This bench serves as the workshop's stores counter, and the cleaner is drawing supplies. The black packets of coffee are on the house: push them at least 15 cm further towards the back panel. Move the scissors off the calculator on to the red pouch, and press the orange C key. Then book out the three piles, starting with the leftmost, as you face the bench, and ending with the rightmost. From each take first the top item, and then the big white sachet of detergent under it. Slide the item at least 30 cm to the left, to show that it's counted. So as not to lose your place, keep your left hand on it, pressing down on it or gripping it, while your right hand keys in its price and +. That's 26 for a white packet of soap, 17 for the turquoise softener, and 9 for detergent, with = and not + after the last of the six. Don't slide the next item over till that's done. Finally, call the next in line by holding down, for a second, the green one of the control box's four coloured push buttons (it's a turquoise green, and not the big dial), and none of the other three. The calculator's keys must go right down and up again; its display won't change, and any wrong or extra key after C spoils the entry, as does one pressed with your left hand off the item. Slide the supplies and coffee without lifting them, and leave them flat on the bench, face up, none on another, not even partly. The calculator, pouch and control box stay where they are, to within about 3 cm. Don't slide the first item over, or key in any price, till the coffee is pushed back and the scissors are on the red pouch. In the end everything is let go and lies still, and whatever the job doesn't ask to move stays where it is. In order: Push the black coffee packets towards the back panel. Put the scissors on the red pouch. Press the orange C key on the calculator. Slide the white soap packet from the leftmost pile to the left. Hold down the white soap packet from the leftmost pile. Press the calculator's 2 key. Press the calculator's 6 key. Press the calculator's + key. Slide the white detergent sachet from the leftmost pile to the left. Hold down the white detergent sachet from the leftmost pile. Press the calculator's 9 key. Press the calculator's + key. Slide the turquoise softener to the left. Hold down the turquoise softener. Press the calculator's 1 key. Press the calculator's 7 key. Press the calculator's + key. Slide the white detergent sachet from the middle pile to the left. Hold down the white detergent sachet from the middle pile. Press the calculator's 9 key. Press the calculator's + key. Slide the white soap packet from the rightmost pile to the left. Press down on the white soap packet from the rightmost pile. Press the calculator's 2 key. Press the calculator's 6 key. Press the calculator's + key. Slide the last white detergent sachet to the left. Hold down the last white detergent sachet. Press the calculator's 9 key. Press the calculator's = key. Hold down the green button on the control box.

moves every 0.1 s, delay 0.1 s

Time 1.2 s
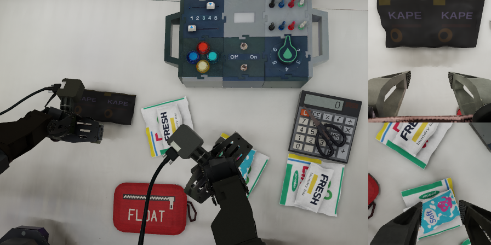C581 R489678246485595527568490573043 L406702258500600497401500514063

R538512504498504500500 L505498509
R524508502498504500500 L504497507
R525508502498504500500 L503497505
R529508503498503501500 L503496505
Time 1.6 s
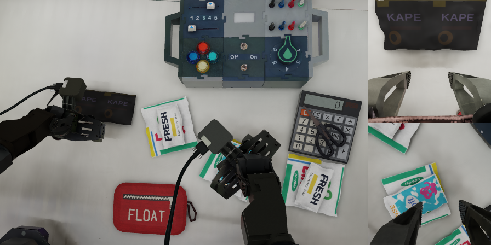C581 R501681247487596526570491570043 L406703259500600497401500514063

R537510503498503500500 L503496505
R539508507499505500500 L503495504
R537506510500504500500 L502495502
R538505513501504501500 L502495501
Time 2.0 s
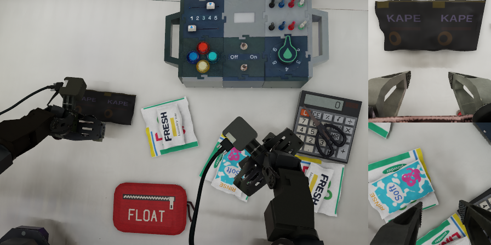C581 R514684248488596525572491569043 L406702259500600497401500514063

R524501512501503501500 L500495501
R525502510501504501500 L500495500
R529504509500503500500 L500496500
R537506509500504500500 L500495500
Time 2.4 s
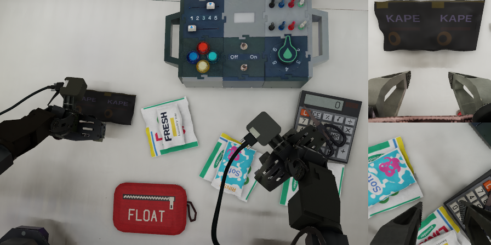C581 R524685250489596525573491567043 L407702259500600497401500514063

R540507510500504500500 L500495500
R539506510500504500500 L500497499
R538506509500504500500
R525503507
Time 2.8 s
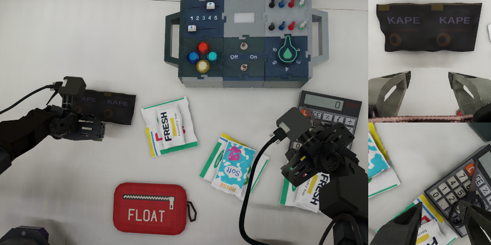C581 R538688252491596525576491565043 L407701260500600499401500514063

R521502507500502500500
R519502507
R521502507500502500500
R519501505
